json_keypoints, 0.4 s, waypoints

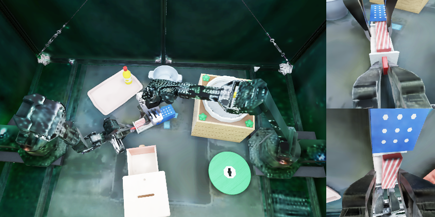R 109 62 41, -23 18 -96, -83 -56 9, 33. L 70 117 21, 48 -81 -34, -86 -51 0, 7. Camera -232 -27 927, 41 2 -91, 5 -100 1
{"right": {"points": [137.0, 39.9, 155.9, 131.1, 76.6, 38.9, 87.7, 47.4, 43.7]}, "left": {"points": [12.7, 214.0, 61.4, 58.6, 110.0, 20.6, 82.2, 124.0, 20.6]}}

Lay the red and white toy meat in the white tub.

{"right": {"points": [134.9, 40.0, 148.0, 115.7, 65.7, 31.9, 99.2, 54.7, 33.9]}, "left": {"points": [12.5, 213.9, 61.6, 61.6, 111.9, 20.6, 78.8, 122.1, 20.7]}}
